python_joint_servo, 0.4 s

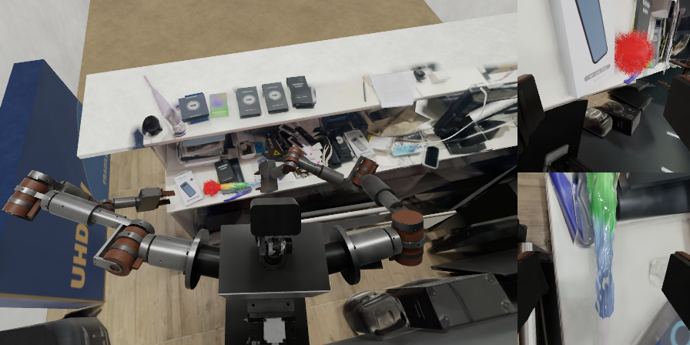R joints -42 81 35 -86 44 74 -27, 414 27 91, 19 48 -86, 97 5 24, 72. L joints -62 12 150 -115 -47 -47 -80, 340 468 90, 32 -78 -54, 19 -50 84, 72. Camera -182 38 1325, 46 -1 -89, -3 -100 0
right.servo_j([-0.738, 1.422, 0.602, -1.495, 0.774, 1.290, -0.478])
right.gripper.move(0.072)
left.servo_j([-1.086, 0.207, 2.617, -2.007, -0.812, -0.827, -1.392])
left.gripper.move(0.072)

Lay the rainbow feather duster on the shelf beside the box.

right.servo_j([-0.729, 1.408, 0.607, -1.524, 0.784, 1.310, -0.466])
